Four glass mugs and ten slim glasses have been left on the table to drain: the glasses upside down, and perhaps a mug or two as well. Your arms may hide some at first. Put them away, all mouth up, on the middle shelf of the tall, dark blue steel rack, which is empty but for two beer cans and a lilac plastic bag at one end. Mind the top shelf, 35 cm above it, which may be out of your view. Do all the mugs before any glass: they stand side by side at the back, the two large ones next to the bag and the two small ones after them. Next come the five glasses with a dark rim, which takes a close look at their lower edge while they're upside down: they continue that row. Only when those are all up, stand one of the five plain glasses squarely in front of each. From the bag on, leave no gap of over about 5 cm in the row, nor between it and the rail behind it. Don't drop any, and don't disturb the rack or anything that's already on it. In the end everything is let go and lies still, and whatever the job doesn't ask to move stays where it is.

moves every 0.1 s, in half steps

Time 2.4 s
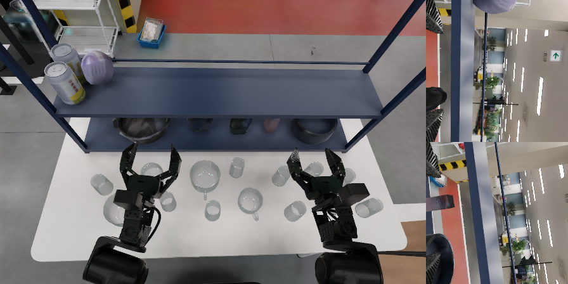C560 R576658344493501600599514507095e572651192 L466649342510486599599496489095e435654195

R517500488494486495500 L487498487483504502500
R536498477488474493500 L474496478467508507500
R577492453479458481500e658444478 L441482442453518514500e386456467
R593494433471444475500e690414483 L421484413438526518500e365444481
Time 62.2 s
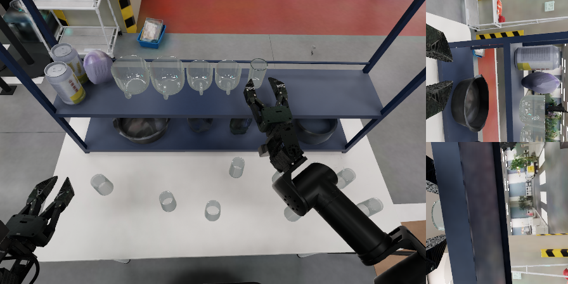C560 R540633381482491598403489481056e601636246 L405660314510526596599500489028e423639169

R534498362486494557500
R540502357481494574500
R565524373477496588509
R586540392477498598509
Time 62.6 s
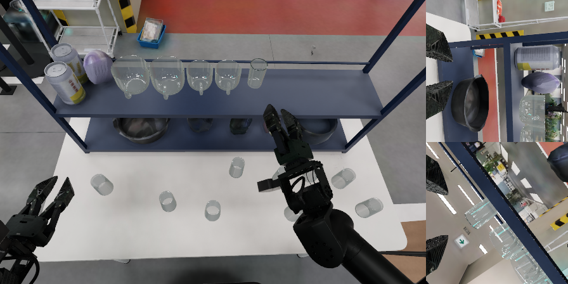C560 R551634355481493598428433482059e611636222 L405660314510526596599500489028e423639169

R610560423477500601519
R612564447481502597515
R580542471489504557510
R584542464487508559513
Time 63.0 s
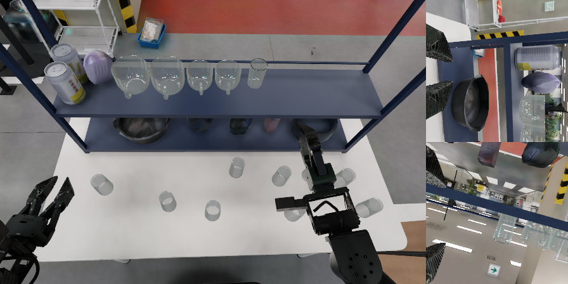C560 R569644345486495599481402492076e614633205 L405660314510526596599500489028e423639169

R601556452482508585510
R575542465487508553508
R578540454486516550510
R596556435480522578507
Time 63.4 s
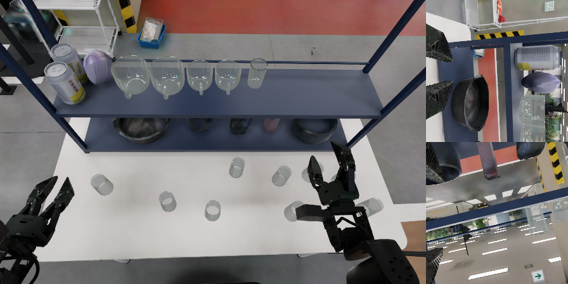C560 R585654336495501600532405503087e612630191 L405660314510526596599500489028e423639169

R615568417477532586508
R614562411478538581505
R608564404482544579500
R604562401484550576500
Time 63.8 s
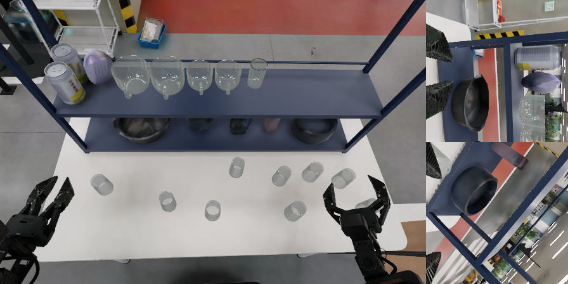C560 R607667319517520597582442498093e599630173 L405660314510526596599500489028e423639169

R598564399487554576500
R596558399489558573500
R583550412493552561500
R572536427498546549500e469492478
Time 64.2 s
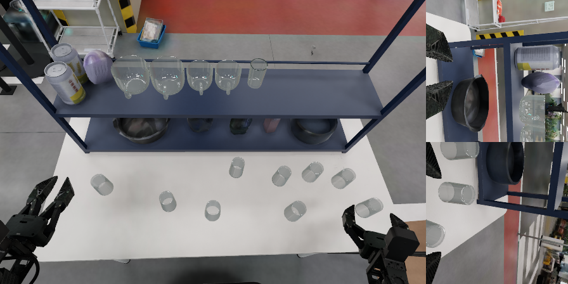C560 R624679300537540584593488465093e583631164 L405660314510526596599500489028e423639169

R553526448499534534500e503484487
R535520464498522522500
R518512481500512510500
R509504492e508494496
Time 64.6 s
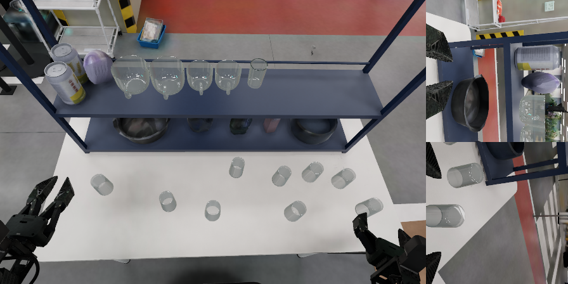C560 R630682294542545579588501452093e582630162 L405660314510526596599500489028e423639169

Re514492498
R500504497
R500504497
hold
hold
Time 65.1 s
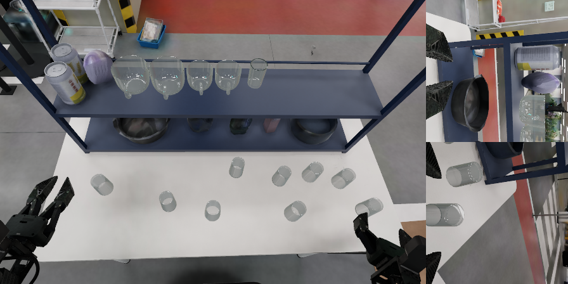C560 R631682294543545578588500452093e583630162 L405660314510526596599500489028e423639169

hold
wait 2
R504520511509500495500
R511542521519500489500
R511572531526500490488e497544546
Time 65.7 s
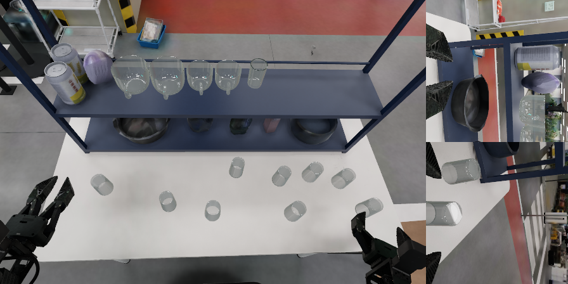C560 R633687297545534583588500452093e581634166 L405660314510526596599500489028e423639169

R518582539531500486488e504560574
R519580545523498487487
R519568548517500491491
R519540545515502494500
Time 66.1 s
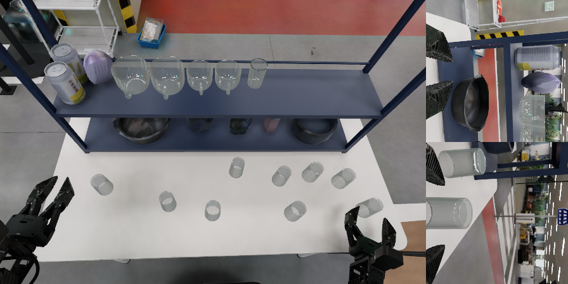C560 R637700305547516587588499453079e581644180 L405660314510526596599500489028e423639169

R515532537510502497500e527522564
R508512522e531504534
R500504513
R499498504
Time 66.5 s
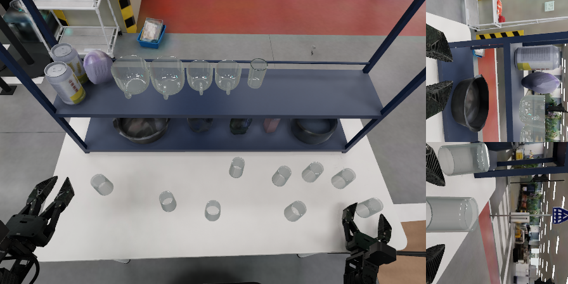C560 R638703308547513587588500453078e584647187 L405660314510526596599500489028e423639169

R500498503
R500498503
R500498503
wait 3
R500500500500500500460
R500500500500500500460
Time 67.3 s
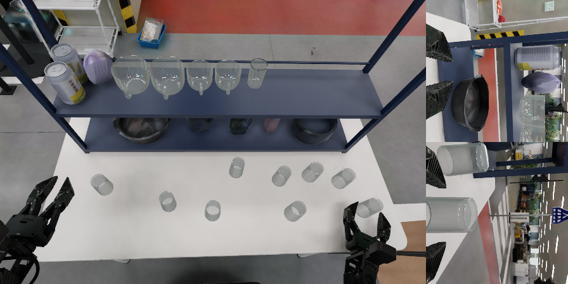C560 R638703308547512587588500453064e584647188 L405660314510526596599500489028e423639169

R500500500500500500461
R500500500500500500478
R500500500500500500486
R500500500500500500486
R500500500500500500486
R500474497500494500490
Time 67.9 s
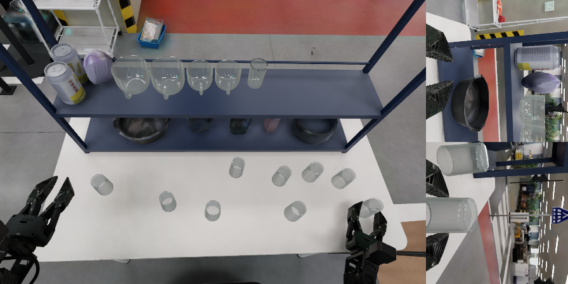C560 R638702308547513588588500453048e585646186 L405660314510526596599500489028e423639169

R499448494500488500490
R501410493499478492490
R495392494497470485490e576424438
R483386515495464451490e581432467
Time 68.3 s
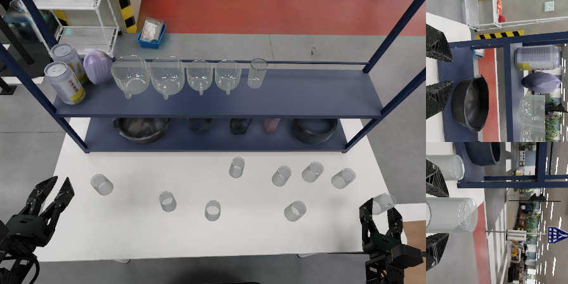C560 R637685308533510594594490468048e596636178 L405660314510526596599500489028e423639169

R468396538491458420490
R464402550497460409490
R465400551505462405490
R462404552511468405490
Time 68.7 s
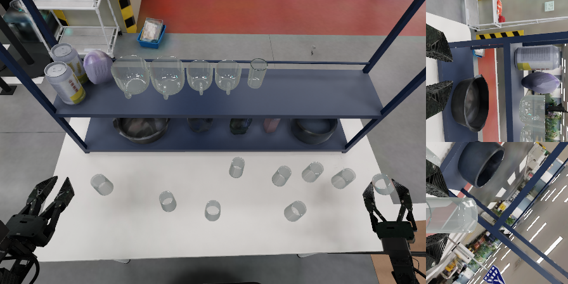C560 R629665318507497600572431493048e609627181 L405660314510526596599500489028e423639169

R464404553516472404490
R452406559519478403490
R444406563523484404490
R423414564526492404490e508508529
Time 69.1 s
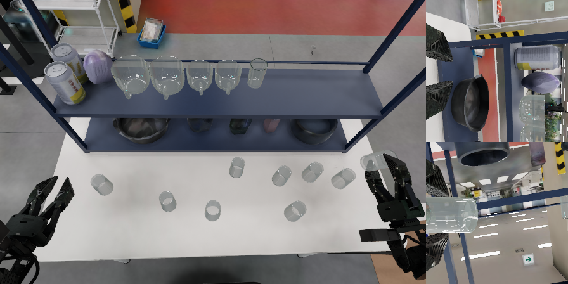C560 R618648330486487598507401488048e616624188 L405660314510526596599500489028e423639169

R412420568526498404490e501518531
R395430568524504407490
R386438569524510407490
R374450564519512413490
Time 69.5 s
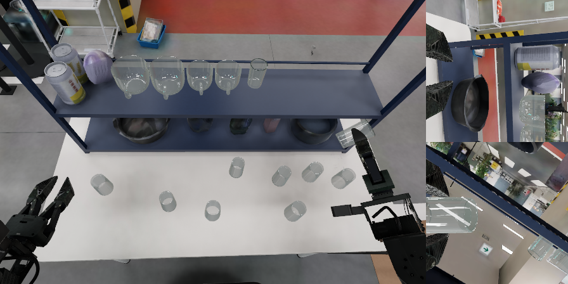C560 R598637344481486597439425477048e616629196 L405660314510526596599500489028e423639169

R371458565517516417490
R372464560513516421490
R373470559509516426490
R390474551506514436490
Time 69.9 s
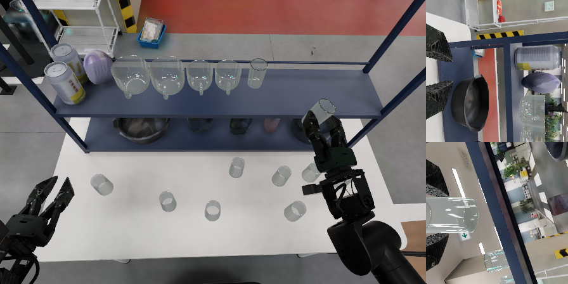C560 R574633356487490599405474485048e614634211 L405660314510526596599500489028e423639169

R406474543505510448490
R433478531503508464490
R451480520504504475490
R474486510503502487490
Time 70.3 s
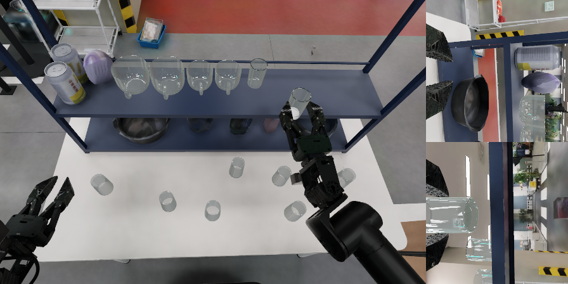C560 R562631362490492599401500490048e612636221 L405660314510526596599500489028e423639169

R490490503
R498492499
R500494500
R500496500
R500496500
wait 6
R498502522
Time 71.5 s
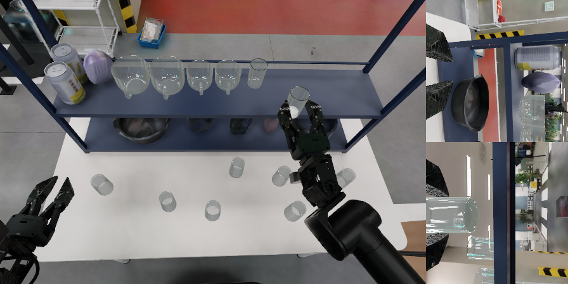C560 R561630363490491599400500490048e610637224 L405660314510526596599500489028e423639169

R495502542
R492506575
R490508598
R490506604
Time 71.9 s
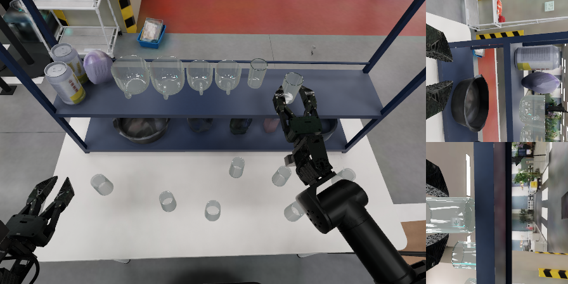C560 R560632378490491599401501490048e603639235 L405660314510526596599500489028e423639169

R490506601
R492510582
R493508568
R495516539
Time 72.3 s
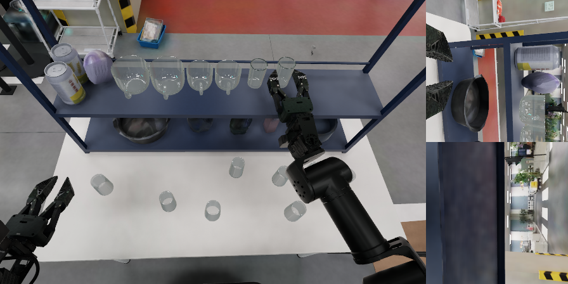C560 R558633393490491599400500490048e594640247 L405660314510526596599500489028e423639169

R497520518
R498520506
R499510502
hold
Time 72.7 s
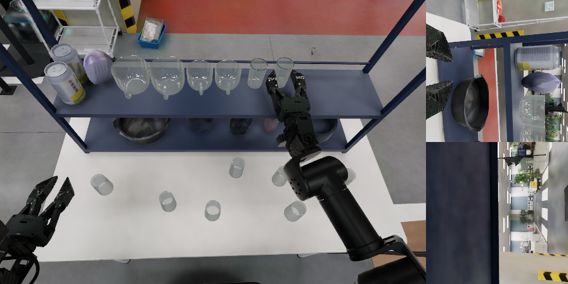C560 R558636395490491599400500490048e593640248 L405660314510526596599500489028e423639169

hold
R500502500500500500514
R500502500500500500509
R500502500499500502506
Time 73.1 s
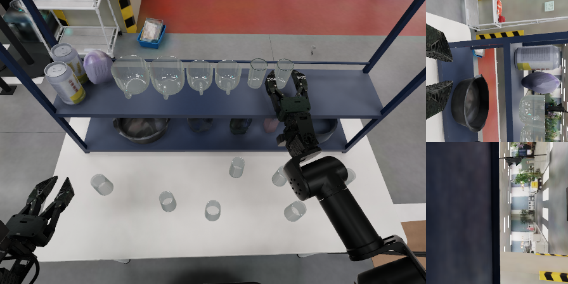C560 R558635395490491599400500490055e593640248 L405660314510526596599500489028e423639169

R500504500
hold
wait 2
R502500474
R505496448
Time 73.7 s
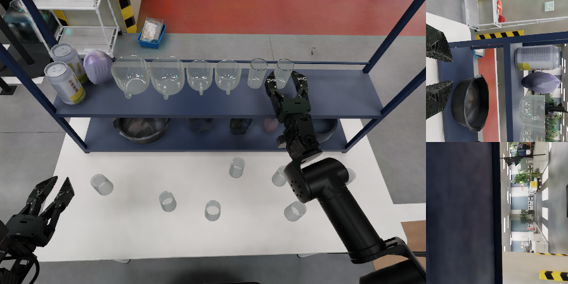C560 R558635392490491599400499490056e594641245 L405660314510526596599500489028e423639169

R512496413496498522500
R514496387490496545500
R513498369483494571500
R514502361477494591500
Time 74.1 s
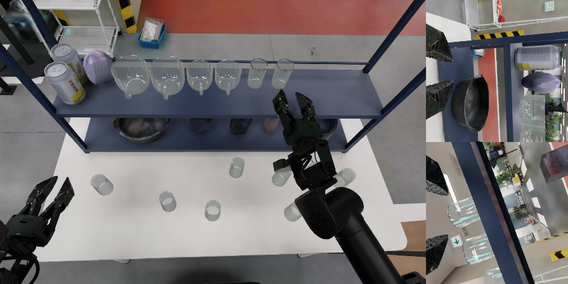C560 R560633369489496599410457489056e599644225 L405660314510526596599500489028e423639169

R498524372475496597510
R483546385472498598510
R458580407469498595523
R445598424469498592518e438514417
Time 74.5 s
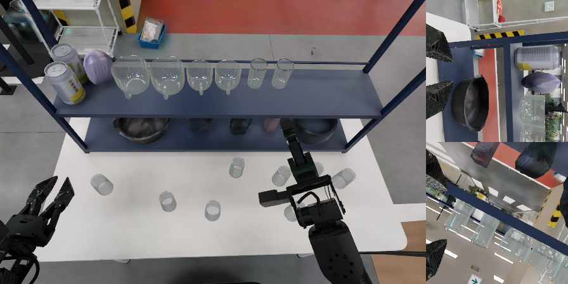C560 R554644348485508599462408501071e591648203 L405660314510526596599500489028e423639169

R441602439463502593521e438512437
R445596450461504593513
R451580459459510595512
R461574462459516592507
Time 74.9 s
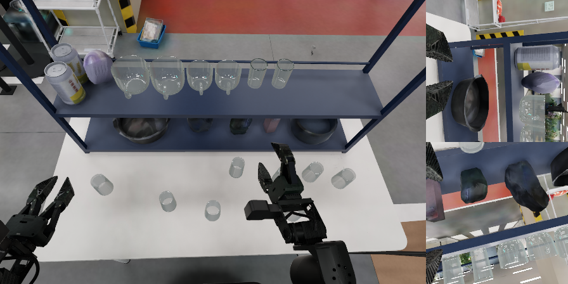C560 R542663338478523595531409529089e577650192 L405660314510526596599500489028e423639169

R463566466459522592506e441504475
R467566467456526590500e448500482
R463554469459524582500
R468550473459528579500
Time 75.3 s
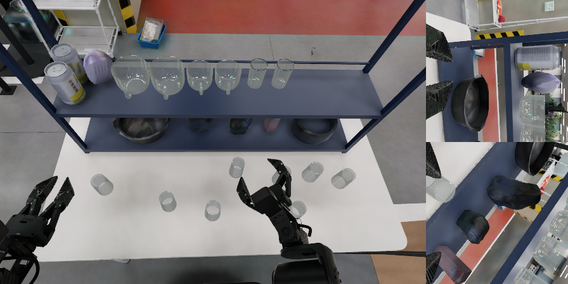C560 R535676331476538589583460540094e564651189 L405660314510526596599500489028e423639169

R479540478465528564500e486502505
R482528484475522549500e508504509
R487518490484514533500
R496512495488510521500
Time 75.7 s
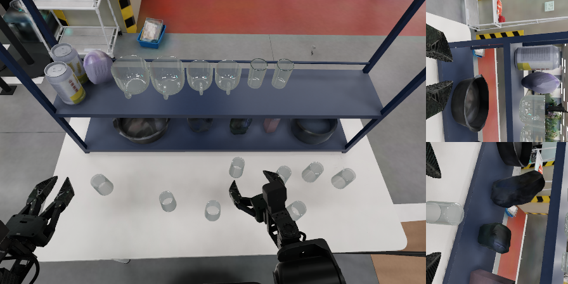C560 R532682328474545586595497530094e562651189 L405660314510526596599500489028e423639169

R498506499493506512500e506502505
Re511502506
hold
hold
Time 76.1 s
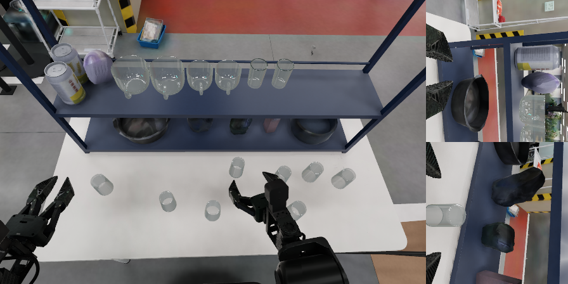C560 R532683328474546585596501528094e563651190 L405660314510526596599500489028e423639169

hold
R496520512512500501495
R494540524522500504495
R493580525524500508488e536504515
R490592535530500510489e540514549
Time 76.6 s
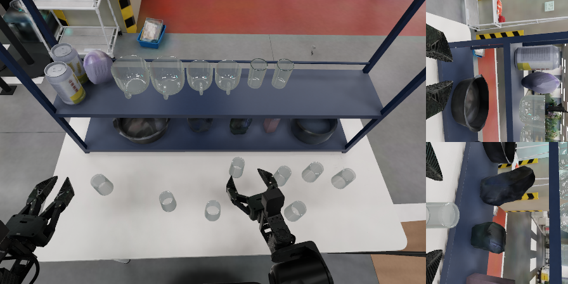C560 R530689335473527593596501528087e565652192 L405660314510526596599500489028e423639169

R488588541525498504490
R484574543518498503494
R484544543512500504500e506512581
R486532535508500503500e516508571
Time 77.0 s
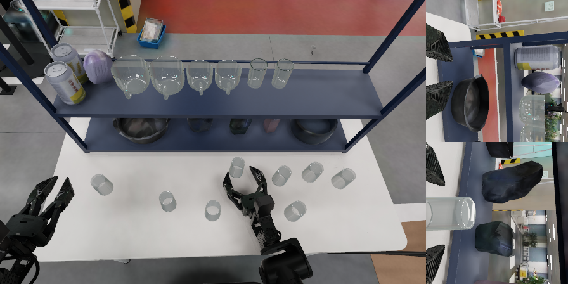C560 R528701343473513595596501527079e567655206 L405660314510526596599500489028e423639169

R490514520506496499500
R495510506
hold
hold
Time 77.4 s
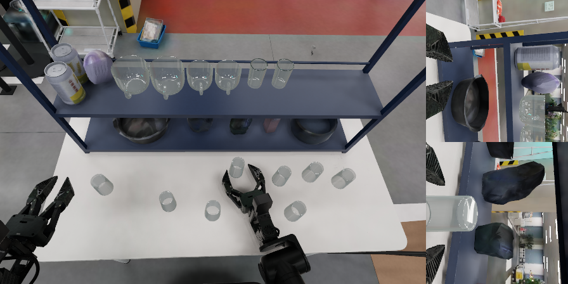C560 R527703345472512595596500529079e568655211 L405660314510526596599500489028e423639169

hold
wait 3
R498500499500500500460
R500500500500500500460
R500500500500500500460
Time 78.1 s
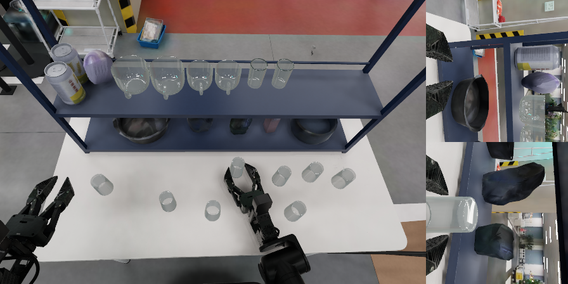C560 R527703344471512595596500529052e568655211 L405660314510526596599500489028e423639169

R500500500500500500477
R500500500500500500486
R500500500500500500486
R500500500500500500486
R501476498
R501454498
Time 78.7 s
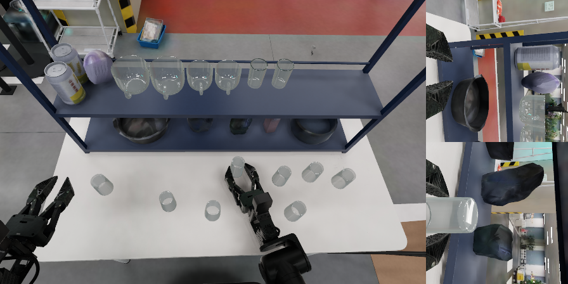C560 R527700344471513595596500529048e570655209 L405660314510526596599500489028e423639169

R507414498505496491490e564488476
R511392496509492482490e587482482
R521378496524484456490
R534382496535482436490
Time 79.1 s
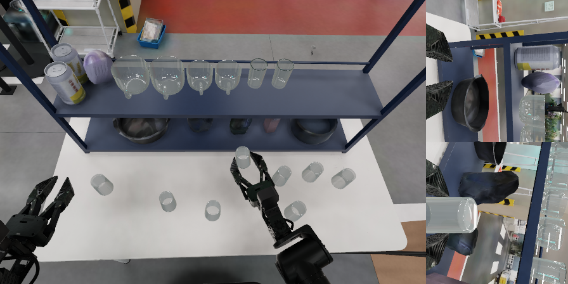C560 R530679344467510594590475534048e586651207 L405660314510526596599500489028e423639169

R548400500540484422490
R552416502546486414490
R553426500547488413490
R553428503549488414490
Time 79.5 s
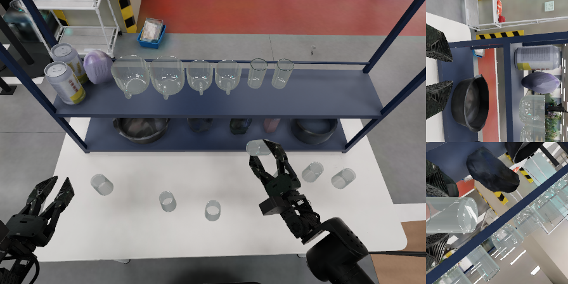C560 R541663344461501592552418523048e605641209 L405660314510526596599500489028e423639169

R552426505552490414490
R555428507553494415490
R557428508552500416490
R559432513553504415490
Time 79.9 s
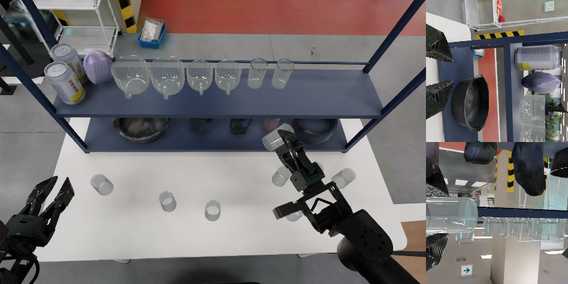C560 R553648346457492590490401486048e618630213 L405660314510526596599500489028e423639169

R557436514551510415490
R559442518548516416490
R559446525543522415490
R564452532539528414490
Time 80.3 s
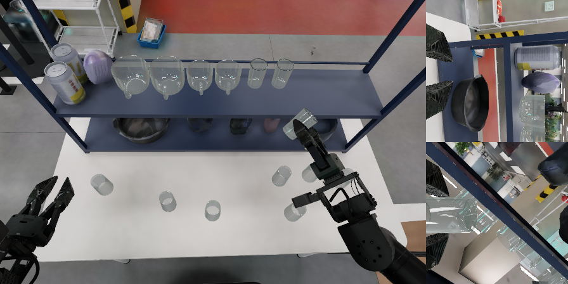C560 R565637351462488592431438464048e624622216 L405660314510526596599500489028e423639169

R562458538531532420490
R559464541525536426490
R548472540515534438490
R541480539507532452490
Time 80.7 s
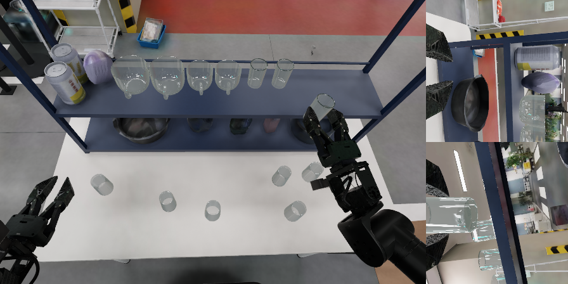C560 R578632359482491598403487481048e626619220 L405660314510526596599500489028e423639169

R526484528504524468490e495504516
R514486518503516480490
R505490509502508491490
R498490503
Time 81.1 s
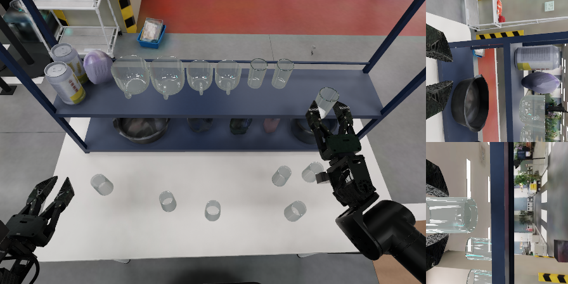C560 R581631362491491599400500491048e625620223 L405660314510526596599500489028e423639169

R497494500
R497496500
R497496500
R497496500
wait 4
R498500522
R495502542
R495504575
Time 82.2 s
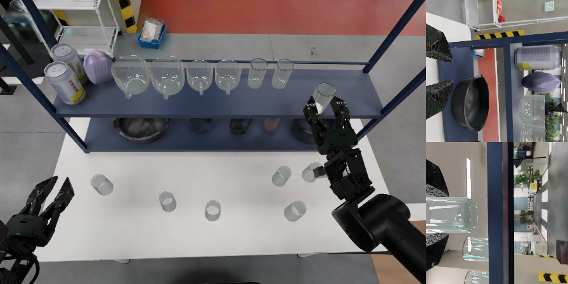C560 R580631368490491599400500490048e622623227 L405660314510526596599500489028e423639169

R492506598
R492502605
R492500602
R492504585
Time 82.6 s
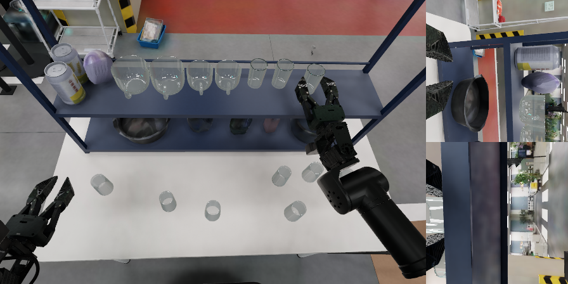C560 R578633388490491599400500490048e611631241 L405660314510526596599500489028e423639169

R495506569
R497516540
R498520519
R501516506
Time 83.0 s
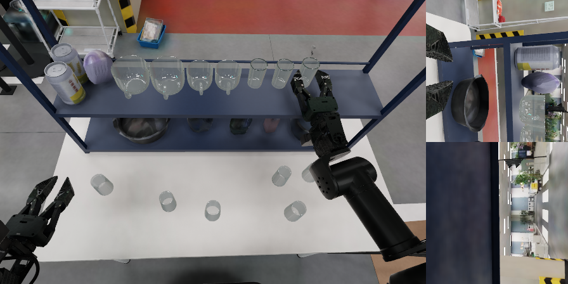C560 R577636395490491599400500490048e605632248 L405660314510526596599500489028e423639169

R500506503
hold
hold
hold
hold
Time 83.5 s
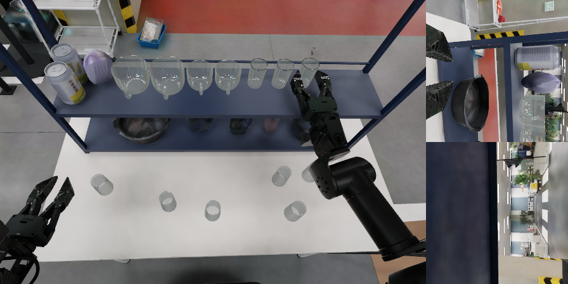C560 R577636396491491599400500490048e604632248 L405660314510526596599500489028e423639169

R500500500500498500514
R500500500500498500508
R503500500500500500506
R503502500
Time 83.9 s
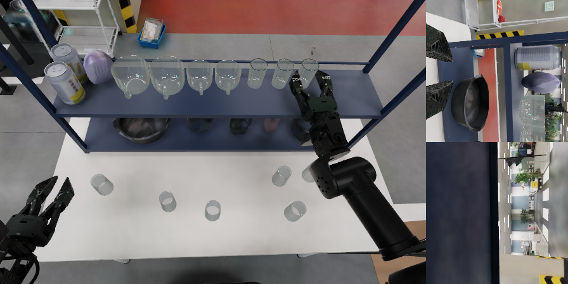C560 R577636396490491599401500490055e605632247 L405660314510526596599500489028e423639169

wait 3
R502500474
R505498451
R508496415499498514500
R509494388498496529500
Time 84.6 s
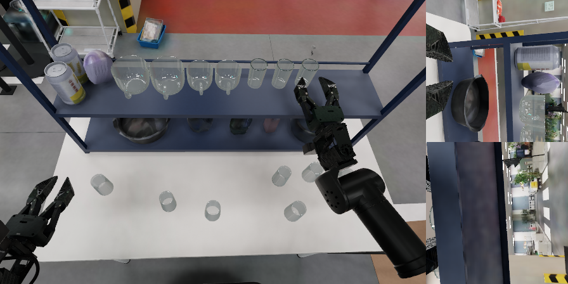C560 R579633384490490599401492489055e611632237 L405660314510526596599500489028e423639169

R508498369498494549500
R507502361498492564500
R472520380490492578506
R441534403481490589506
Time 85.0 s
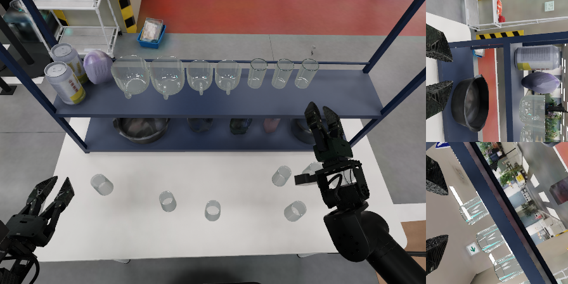C560 R577635359491490599419443487058e615633218 L405660314510526596599500489028e423639169

R402538444478492597513
R383546478474496596510
R367546496474500596516
R368540504476504593512
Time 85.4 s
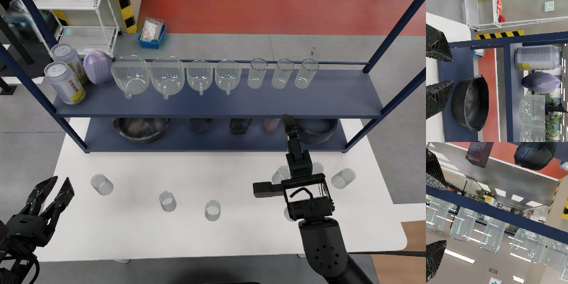C560 R554645354493504600475403502072e596646213 L405660314510526596599500489028e423639169

R364542499476504593515
R366544490473504590510
R370548475471504584511
R374548463472502579508
